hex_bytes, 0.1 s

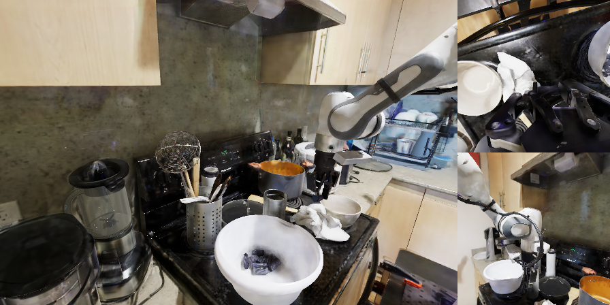R 323 379 703, -1 100 -7, -86 -5 -50, 39. Camera 548, 1 31 95, 100 -3 0

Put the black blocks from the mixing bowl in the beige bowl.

7E679D80C7FB7F4812FFF
